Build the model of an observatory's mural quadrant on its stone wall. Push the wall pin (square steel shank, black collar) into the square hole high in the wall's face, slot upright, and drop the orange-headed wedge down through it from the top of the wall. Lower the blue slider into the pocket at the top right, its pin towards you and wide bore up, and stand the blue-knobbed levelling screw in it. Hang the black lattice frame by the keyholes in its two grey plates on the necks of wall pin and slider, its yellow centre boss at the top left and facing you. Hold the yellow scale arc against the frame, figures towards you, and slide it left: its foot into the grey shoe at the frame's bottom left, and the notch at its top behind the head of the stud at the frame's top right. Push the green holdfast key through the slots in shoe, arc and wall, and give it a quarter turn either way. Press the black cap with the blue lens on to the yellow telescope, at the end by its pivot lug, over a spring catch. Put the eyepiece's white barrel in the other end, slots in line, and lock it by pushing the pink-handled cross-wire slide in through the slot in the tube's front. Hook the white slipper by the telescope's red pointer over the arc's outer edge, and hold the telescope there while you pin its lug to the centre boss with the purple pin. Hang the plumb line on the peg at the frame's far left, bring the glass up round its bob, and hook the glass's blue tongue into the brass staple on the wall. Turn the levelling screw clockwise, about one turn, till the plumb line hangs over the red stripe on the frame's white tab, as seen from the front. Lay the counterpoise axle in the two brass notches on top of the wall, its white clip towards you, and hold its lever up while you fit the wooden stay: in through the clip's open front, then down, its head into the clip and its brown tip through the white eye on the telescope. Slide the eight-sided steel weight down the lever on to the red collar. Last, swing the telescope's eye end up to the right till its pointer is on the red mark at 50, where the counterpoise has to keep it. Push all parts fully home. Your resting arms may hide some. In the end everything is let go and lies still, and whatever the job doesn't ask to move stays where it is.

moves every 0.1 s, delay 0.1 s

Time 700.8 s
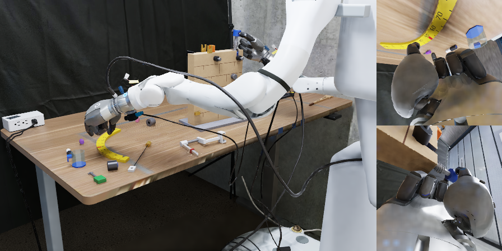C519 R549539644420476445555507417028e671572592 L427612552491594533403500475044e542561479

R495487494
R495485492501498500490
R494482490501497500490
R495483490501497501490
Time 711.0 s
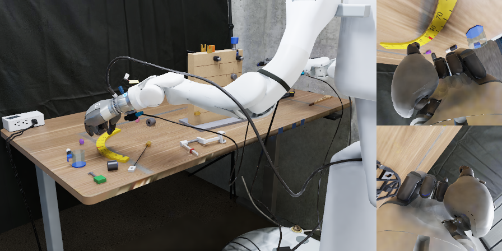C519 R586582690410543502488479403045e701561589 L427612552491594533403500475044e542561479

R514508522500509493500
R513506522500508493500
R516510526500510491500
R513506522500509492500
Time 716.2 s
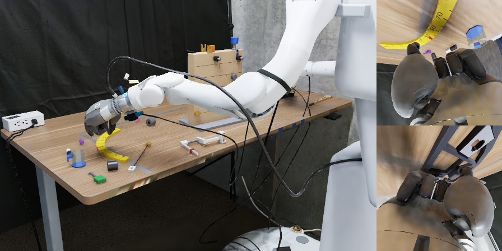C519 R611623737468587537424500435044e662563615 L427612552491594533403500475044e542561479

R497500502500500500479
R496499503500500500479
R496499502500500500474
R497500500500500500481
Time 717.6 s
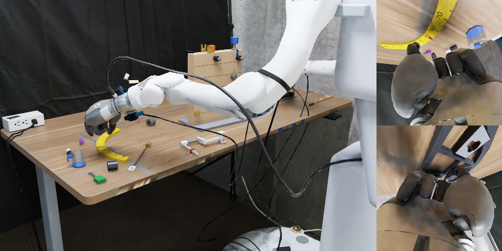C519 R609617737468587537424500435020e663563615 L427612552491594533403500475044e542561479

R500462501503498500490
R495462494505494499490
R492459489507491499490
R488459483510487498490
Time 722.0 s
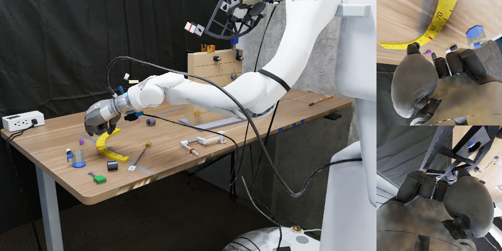C519 R545525625450563559584551517020e685523641 L427612552491594533403500475044e542561479

R504520479508493493490e492506502
R504525480509492493490e491509501
R503523481508492494490
R502526487509493494490
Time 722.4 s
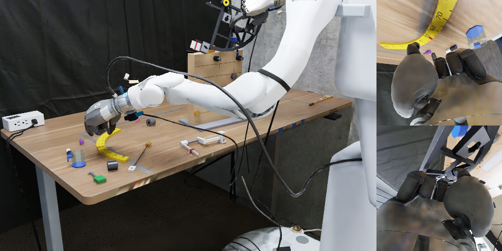C519 R547536616449560562586539533020e682525641 L427612552491594533403500475044e542561479

R501531490510493494490
R502530491509494494490
R500531495508494494490
R499533498509494494490
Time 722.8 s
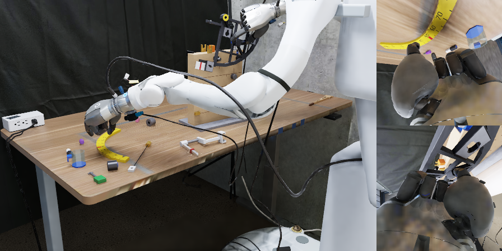C519 R547549614448556565585526546020e679528642 L427612552491594533403500475044e542561479

R499532499509495494490
R499519497505497497490
R498515500504497498490
R498516503505497497490
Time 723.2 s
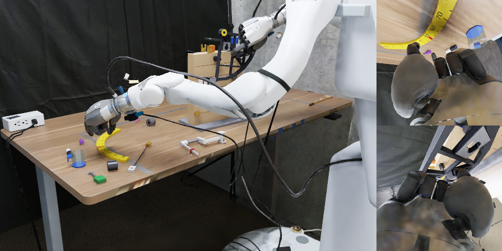C519 R547556613448553567584518551020e676530641 L427612552491594533403500475044e542561479

R498516501504498497490
R498512501504498498490
R499510502503499498490
R499508502502499499490
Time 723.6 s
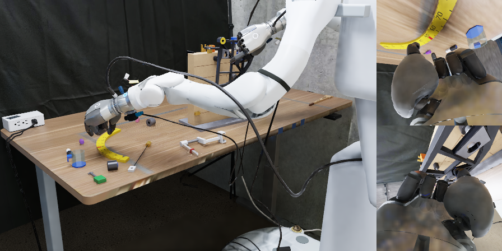C519 R546562613448551568583512555020e674532641 L427612552491594533403500475044e542561479

R498507502502499499490
R499507501502499499490
R499506500502499499490
R499506501502499499490
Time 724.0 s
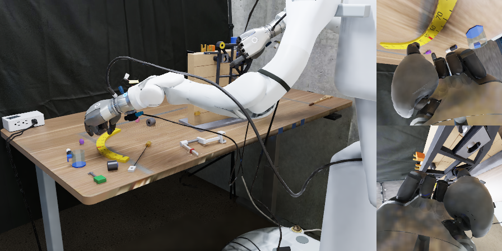C519 R546565614447550569582509556020e673533641 L427612552491594533403500475044e542561479

R499503501
hold
R499498500
hold
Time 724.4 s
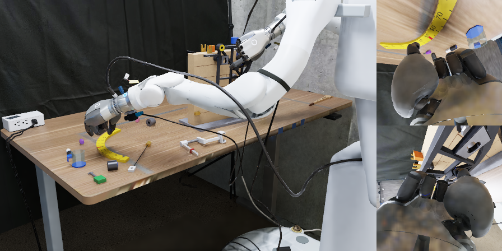C519 R546566614447550569582508557020e673533641 L427612552491594533403500475044e542561479

hold
R497498503500499501490
R496498505499499502490
R496498508499499502490
R497498508499499502490
R499499506
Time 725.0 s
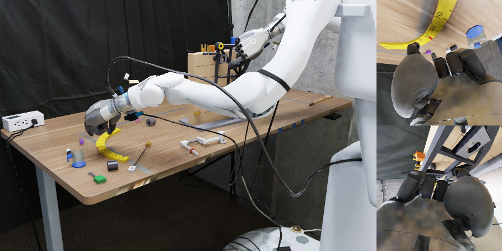C519 R544565616444549567580511559020e674532641 L427612552491594533403500475044e542561479

R500500504
hold
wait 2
R499501504
R498502507
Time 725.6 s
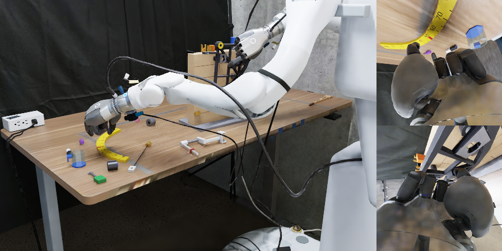C519 R544565616444549567580511559020e674532641 L427612552491594533403500475045e542561479

R498501507
R499500505
R498499503
R497500502
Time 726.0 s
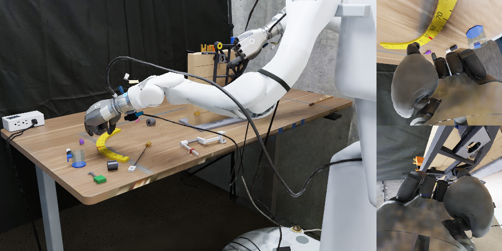C519 R543566618444549567580511559020e674532641 L427612552491594533403500475045e542561479

R498499502
R499499502
R499499503
R498500503
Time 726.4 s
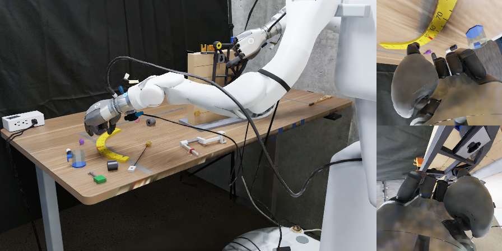C519 R542566619444549567580511559020e674532642 L427612552491594533403500475045e542561479

R497500504
R496500504
R496500505
R496499505
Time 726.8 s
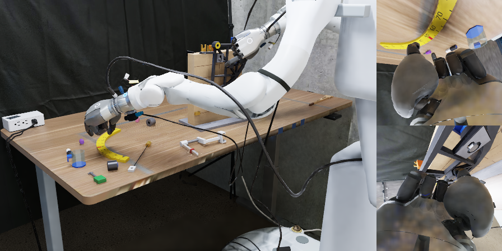C519 R541566621444549567580511558020e673532642 L427612552491594533403500475045e542561479

R498499503
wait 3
R501500500
R502501500
R500502499
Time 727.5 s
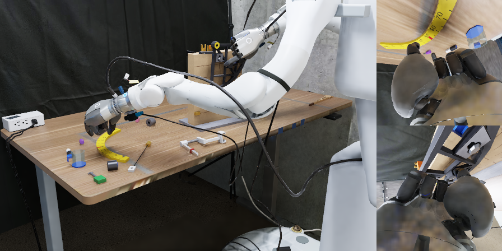C519 R541566621444549567580511559020e673532642 L427612552491594533403500475045e542561479

R498503499
R500503499
R503504500
R501504500
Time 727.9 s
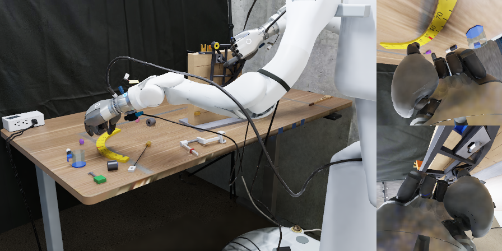C519 R541567621444549567580511559020e673532642 L427612552491594533403500475045e542561479

R499503499
R499503499
R500503501
R500505501
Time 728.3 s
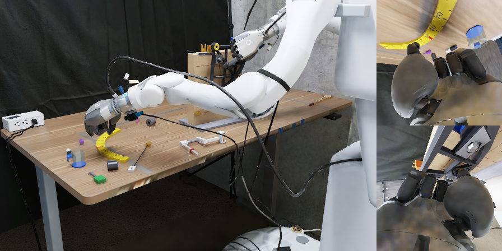C519 R541568621444549567580512559020e673533641 L427612552491594533403500475045e542561479

R500507501
R501506501
R501503500
R501502500
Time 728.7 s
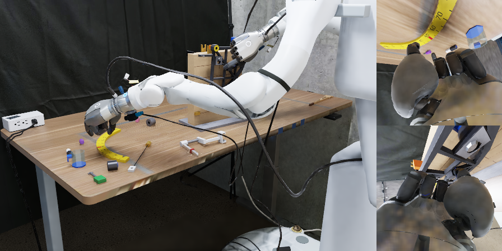C519 R541569621444549567580512559019e673533641 L427612552491594533403500475045e542561479

R501502501
R501502501
R501502501
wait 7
R501502500500501499526
R501502500500501499526
R500501501500500500518
hold
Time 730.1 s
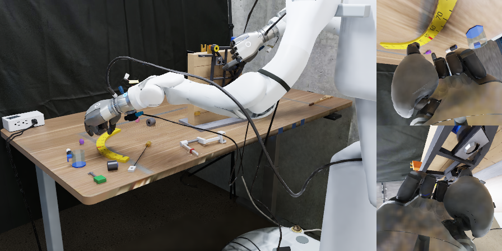C519 R541569622445549567581511558039e673533641 L427612552491594533403500475045e542561479

hold
hold
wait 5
L498511505
L497519508
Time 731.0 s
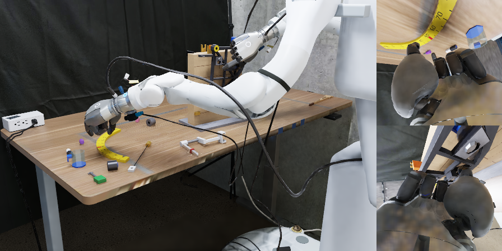C519 R541569621444549567580512558039e673533641 L426613552491594533403499475045e542561480

L500520509
L500517509501500500500
L499514508
L500512506
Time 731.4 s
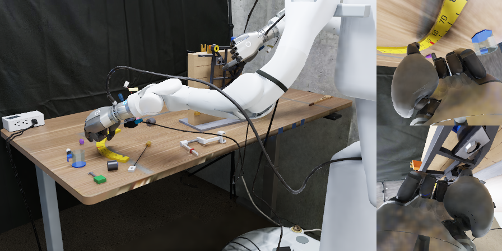C519 R541569621444549567580512558039e673533641 L426620555491594533403499475045e541562484

L500509505
L500508504
L501508504
L500508504
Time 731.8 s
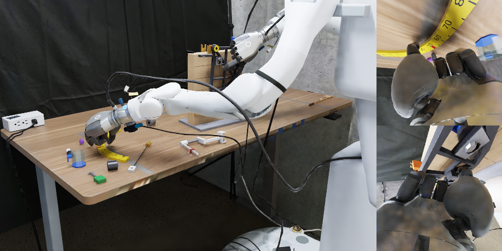C519 R541569621444549567580512558039e673533641 L425623556491594533403499475045e541562486

L500506504
L501503503
L501501502
L500501504500500500481
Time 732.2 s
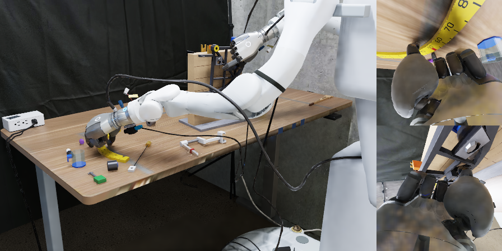C519 R541569621444549567580512558039e673533641 L425625557491594534403499475045e541563487

L499500506500500500481
L500501504500500500467
L500501502500500500474
L501501501500500500477
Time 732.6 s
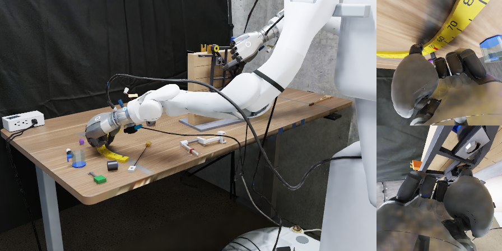C519 R541569621444549567580512558039e674533641 L425624558491594534403499475026e541563488

L501501501500500500477
L501501501500500500477
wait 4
R508494490 L501487501
R516487481 L501473501
R519488479498501501500 L503463502499505502490
R519493482496501503500 L506461502498508503490
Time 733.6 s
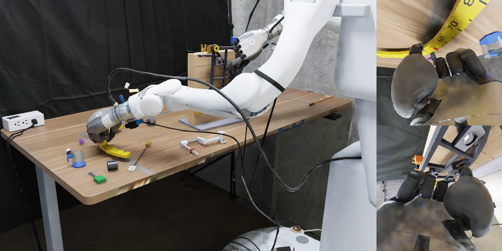C519 R545565615444550566580513558039e679531640 L426617560492594533403500477026e540561485

R518513488492502507500 L514471503495513504490
R517529491487502511500 L520479506494516504490
R515529494490502505500 L513490502496511503490
R518532492491501503496 L510492501496509503490
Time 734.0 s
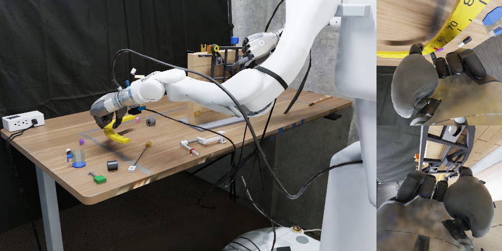C519 R551571612440551561579529554039e692530635 L433609562494595529400495495026e540558476

R516529491491500508500 L513491502496511503490
R521537491490500506500e527506477 L514488505496512503490
R525538489489500506500e525507476 L514489504496512503490
R526534491490502508500 L514489505496512503490
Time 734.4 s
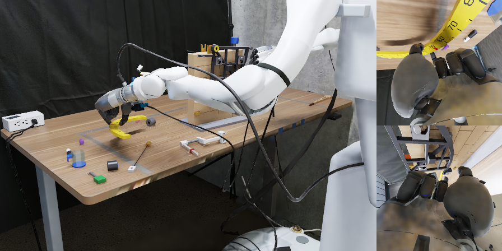C519 R556580609432549554573546550038e701530628 L439606565495597525401492512026e539555471

R529536490490502507500 L515489504495512503490
R520526492493501503500 L508492502497507502490
R523521494494501504500 L508491503498507502490
R528516494493500508500e516504480 L512490505497510503490
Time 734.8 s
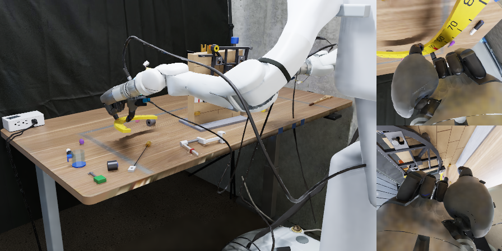C519 R564587606427546550568559544038e707532621 L445604567496598521404491525026e538551467

R536525492491501508500e518508475 L515488507496513504490
R524518496494502504500 L509492503498508502490
R525515497494501504494 L509492503498507502490
R530510496493500507494 L512490505497510503490
